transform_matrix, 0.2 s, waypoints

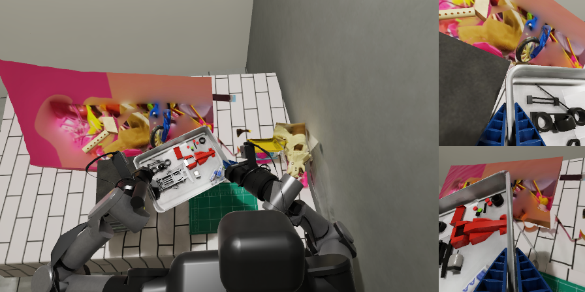R 413 4 298, 65 53 -54, 37 -85 -38, 10. L 394 311 295, 68 10 -72, 39 -89 25, 9. Camera 8 44 1285, 43 -2 -90, -5 -100 0
right matrix: 0.660 0.373 0.653 0.413 -0.045 -0.847 0.529 0.004 0.750 -0.378 -0.542 0.298; gripper: 0.010
left matrix: 0.613 0.394 0.684 0.394 0.452 -0.886 0.104 0.311 0.647 0.246 -0.722 0.295; gripper: 0.009

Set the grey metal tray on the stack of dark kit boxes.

right matrix: 0.663 0.392 0.637 0.414 -0.020 -0.842 0.539 0.018 0.748 -0.370 -0.551 0.299; gripper: 0.000
left matrix: 0.598 0.410 0.689 0.392 0.465 -0.877 0.118 0.323 0.653 0.250 -0.715 0.300; gripper: 0.000
